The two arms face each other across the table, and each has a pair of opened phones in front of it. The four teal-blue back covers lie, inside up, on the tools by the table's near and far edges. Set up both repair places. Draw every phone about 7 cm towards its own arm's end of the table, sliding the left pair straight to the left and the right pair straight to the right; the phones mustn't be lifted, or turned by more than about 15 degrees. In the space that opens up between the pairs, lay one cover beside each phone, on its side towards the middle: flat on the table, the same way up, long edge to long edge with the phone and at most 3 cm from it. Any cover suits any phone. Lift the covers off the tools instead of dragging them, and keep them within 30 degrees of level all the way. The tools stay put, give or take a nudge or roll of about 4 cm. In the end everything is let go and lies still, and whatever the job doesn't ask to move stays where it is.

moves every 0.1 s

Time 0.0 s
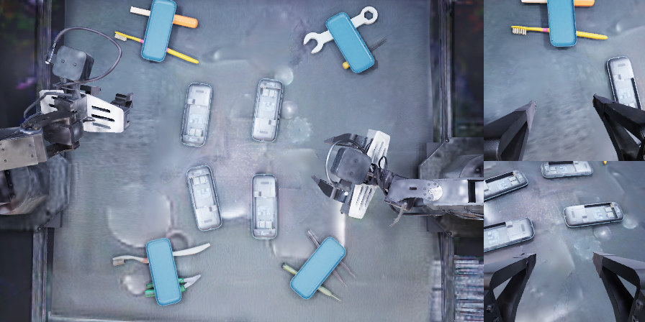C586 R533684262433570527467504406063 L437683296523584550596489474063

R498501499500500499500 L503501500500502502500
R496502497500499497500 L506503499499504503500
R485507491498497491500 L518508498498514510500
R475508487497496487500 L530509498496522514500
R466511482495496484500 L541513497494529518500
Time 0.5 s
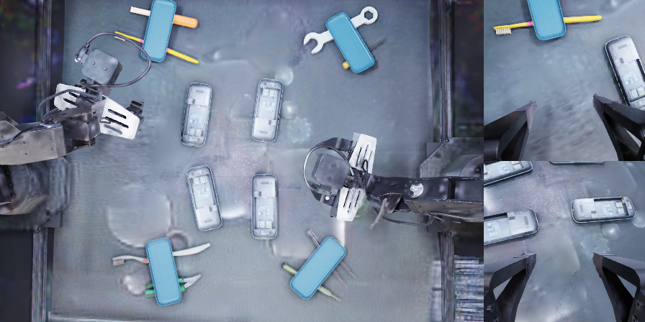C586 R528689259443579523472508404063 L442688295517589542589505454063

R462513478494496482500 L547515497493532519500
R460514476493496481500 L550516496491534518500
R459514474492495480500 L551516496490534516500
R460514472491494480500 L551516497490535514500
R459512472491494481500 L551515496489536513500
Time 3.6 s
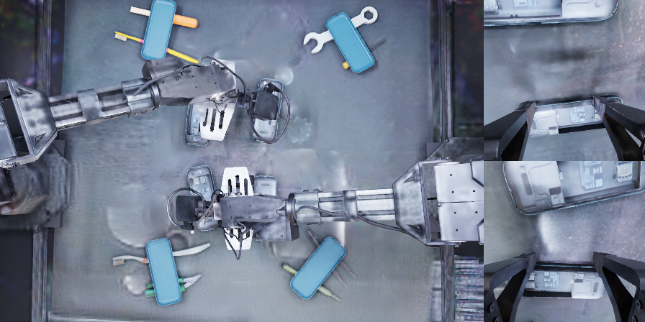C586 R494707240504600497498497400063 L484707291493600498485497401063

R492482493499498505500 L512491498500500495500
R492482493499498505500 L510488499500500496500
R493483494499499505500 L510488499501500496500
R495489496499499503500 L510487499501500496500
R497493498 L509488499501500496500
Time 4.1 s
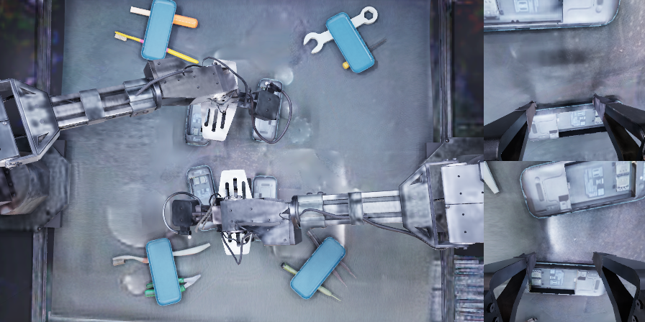C586 R492703238500600496500496400063 L485707290494600498485497401063

R499497500 L508489499501500496500
L505491499500500497500
L504491500
L503493501
L501496500
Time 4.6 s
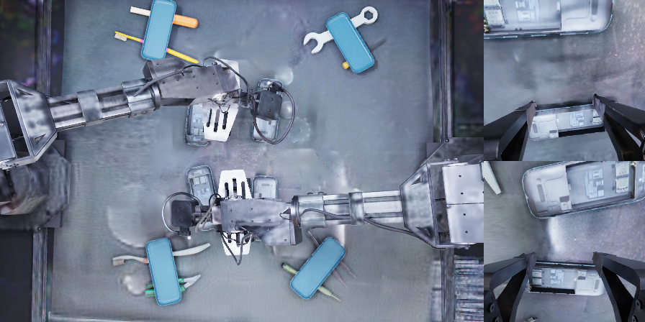C586 R492702238500600496500496400063 L487705290496600498485498401063

L500498501
hold
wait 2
R501504501501502500500 L499503501
R503507501501503499500 L499507502
R504513501501503499500 L498512502
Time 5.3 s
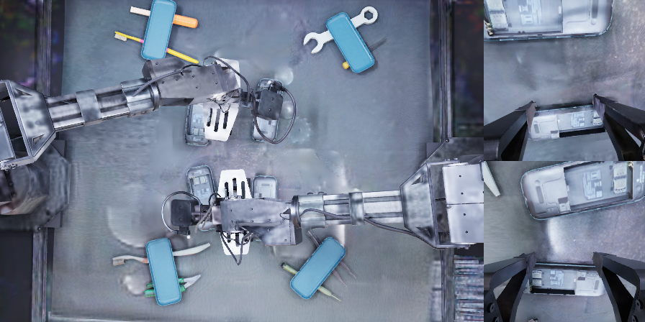C586 R492702238499600496499496400063 L488705290498600499485499401063

R506518500500503498500 L497517502
R507520500500502498500 L494519501
R508520500500502497500 L490521500499500503500
R514517500501501497500 L483520499499500504500
R520515500501501497500 L477516499499500504500
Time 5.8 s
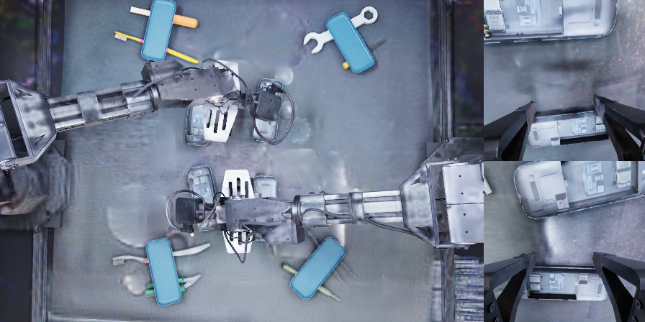C586 R494706239499600496497496400063 L487708290499600499484499401063

R528511501 L469512499499500504500
R532505499 L463507501
R535504499 L460504501
R538506500 L458505500
R536506500 L459506500
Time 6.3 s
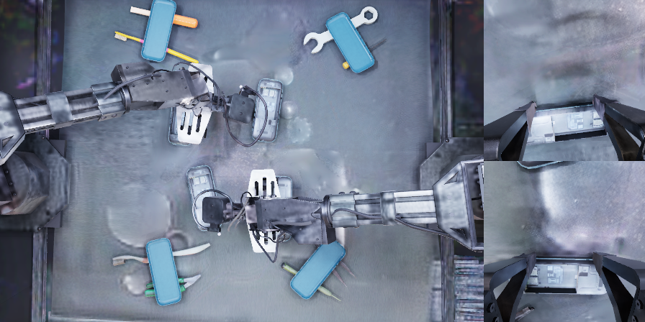C586 R505707239499600497497497400063 L475709290498600499484498401063

R534507500 L461507499
R528507499 L468507499
R522507500 L474506498
R515507500 L482507499
R511507500 L487508499
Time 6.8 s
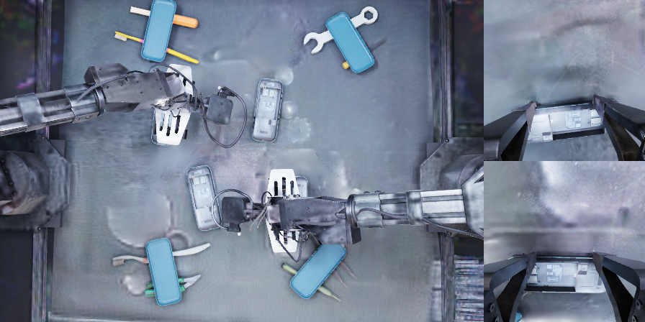C586 R514706239498600497497496400063 L465708289499600499484499401063

R505501499 L493501501
R502495499 L496494502
R503488500 L495487502
R503485500 L495483501
R516485509 L482483493500498501500
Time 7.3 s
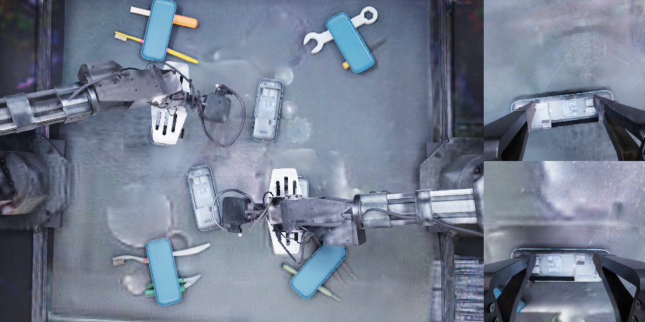C586 R515702239500600497497497400063 L464704289497600498485498401063

R529485517500502499500 L470484485500496501500
R543492532500503498500 L457492469499494502500
R550499544500504497500 L452500457499493503500
R541502557500505497500 L469502444499494503500
R528500563500505497500 L486502437499494504500
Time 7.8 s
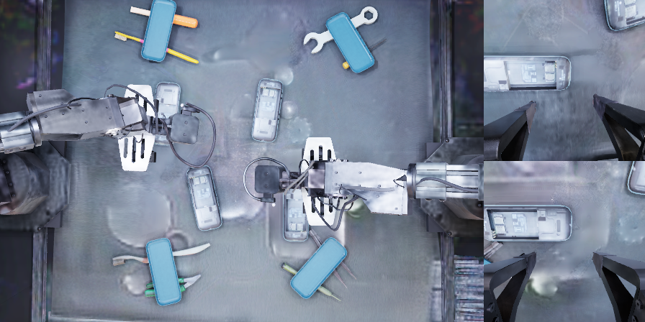C586 R528695252498600497496497400063 L452696277500600499495499400063

R503500562500505497500 L510501441499494504500
R484501558499505496500 L526500447499494504500
R465504550499504497500 L542502458499494504500
R455508545499504497500 L550506463499494504500
R449513539499504497500 L554513468500493504500
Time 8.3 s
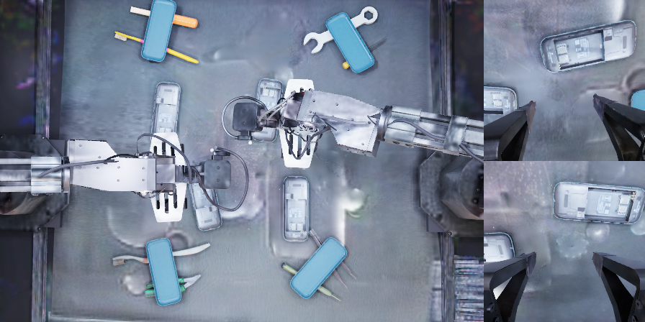C586 R517691278498600497489497401063 L468693253500600498507498400063

R446517536499504497500 L555518471500492504500
R448523530499503497500 L552525475500494504500
R453527527499503497500 L548529478500494503500
R468530519499502497500 L532532485501496503500
R482531512499502497500 L519532491501498503500
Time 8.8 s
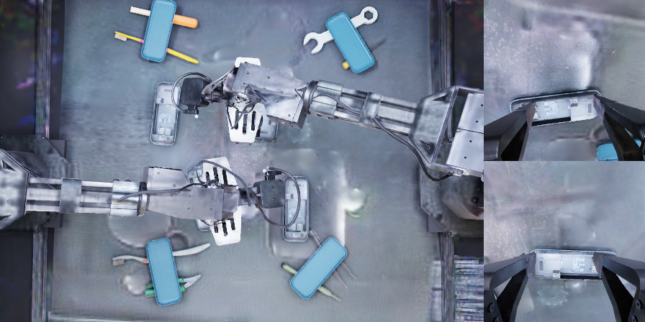C586 R496698289499600497487497401063 L489700244499600498516498401063

R494524508499502498500 L507524497501499503500
R500516505 L502516500
R501510504 L499511501
R502510504 L499510501
R502510504 L498510501
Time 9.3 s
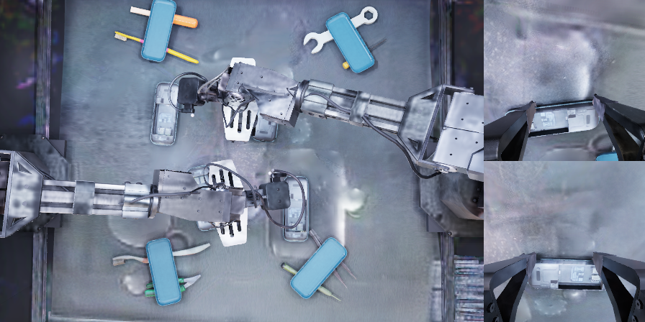C586 R495701289499600497487497401063 L491703243499600498516498401063

R502510504 L498510501
R502508502 L498507500
R501504501 L499505500
R500502501 L500503500
hold
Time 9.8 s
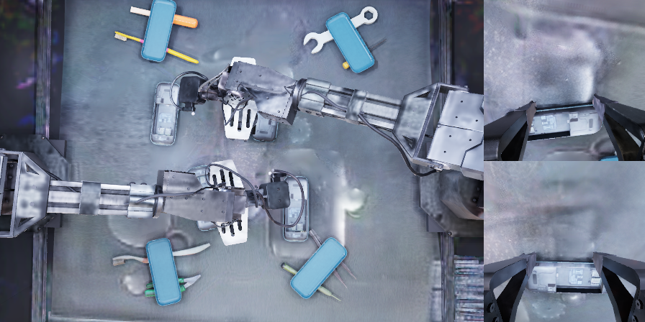C586 R495703290500600496486496401063 L490705244497600499516499401063

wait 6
R501503499 L499503500
R501507499 L500505499
R501511499501499499500 L499510498
R503516498 L498513499499500500500
R505516498 L496513500
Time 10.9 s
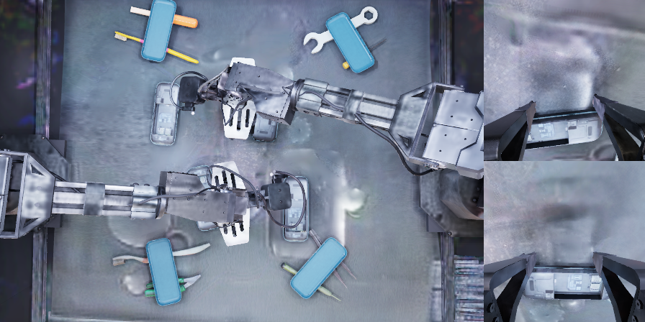C586 R495706291500600497485497401063 L491708243499600498517498401063

R507515498 L493512501
R512510498 L486509503
R517507499 L481506504
R524502500 L473502506
R530499503 L468499507
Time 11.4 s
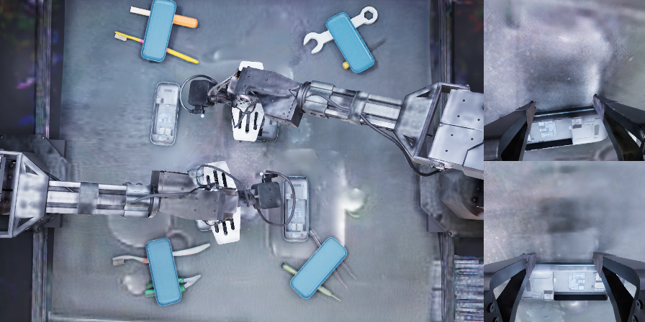C586 R500709290500600497485497401063 L486711243498600498517498401063

R535499504 L463499508
R537499504 L461500509
R535499503 L463499510
R533499502 L466499510
R526499501 L472500508
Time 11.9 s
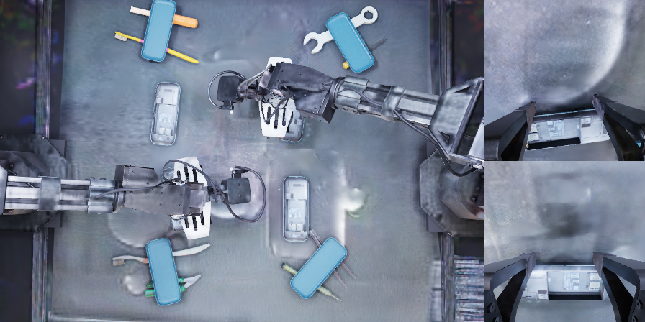C586 R513709292501600497485497401063 L472711246498600498516498401063

R521499501 L479499507
R513499500 L486500505
R507499499 L491499504
R502492500 L496492503
R499485501 L499485503
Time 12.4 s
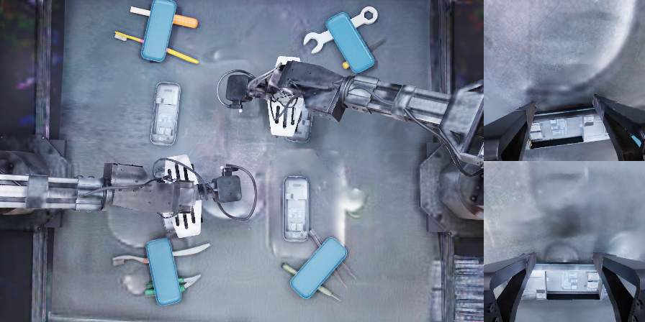C586 R517709292501600496485497401063 L469710246497600498516498401063

R500479503500500500500 L500480501500501501500
R501476504 L502476500500502499500
R511476513500508501500 L497476489500514499500
R520476520500515501500 L493476479500526499500
R532481532501524501500 L488482464500539499500
